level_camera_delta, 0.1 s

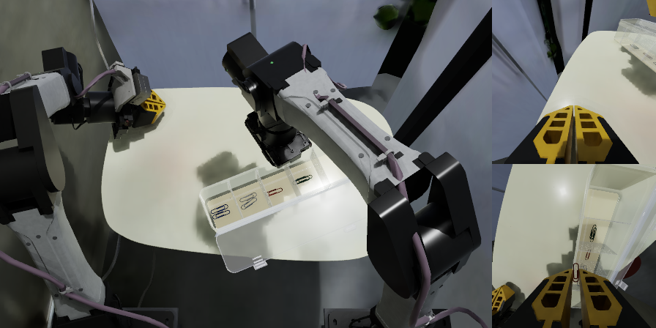R 45 754 286, 5 100 -2, 51 -4 -86, 7. L -176 831 407, 87 43 22, 25 -1 -97, 0. Camera 853, -1 94 33, 100 1 0

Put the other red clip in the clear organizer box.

R502488483502510504493 L500500500500500500500
